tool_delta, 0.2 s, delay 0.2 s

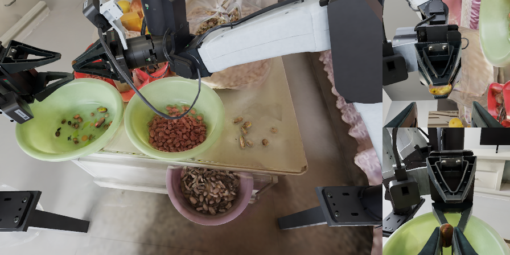R -211 246 296, -96 4 -28, -28 4 96, 11. L -253 250 291, 97 0 24, 0 100 0, 47. Camera 437, 1 85 53, 100 -1 0

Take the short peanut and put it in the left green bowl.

R493507504497503498498 L497503517500498499501
